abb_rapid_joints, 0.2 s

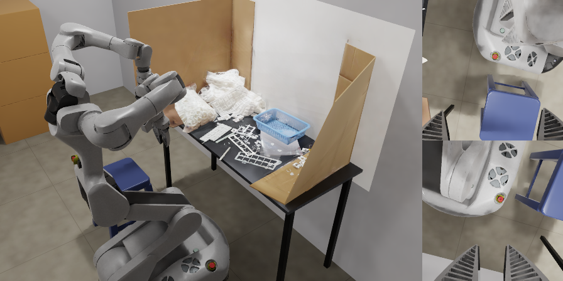R joints 20 11 -116 -84 -3 16 58, 141 204 77, 19 8 -98, -38 93 0, 34. L joints -65 76 153 -130 -27 62 -67, 128 344 175, 0 0 -100, -95 -31 0, 119. Base. Camera -513 -1342 1226, 42 71 -56, 86 -51 0
T_ROB_R: MoveAbsJ [20.3,11.3,-116.0,-84.1,-3.2,15.9,58.2], vmax, fine, tool0;
T_ROB_R: g_MoveTo 33.9;
T_ROB_L: MoveAbsJ [-65.1,76.3,152.6,-130.5,-27.2,62.5,-66.7], vmax, fine, tool0;
T_ROB_L: g_MoveTo 119.4;
Set_base [0.0,0.0,0.0];

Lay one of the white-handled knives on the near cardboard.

T_ROB_R: g_MoveTo 35.7;
T_ROB_L: g_MoveTo 119.2;
Set_base [9.7,1.4,-0.3];
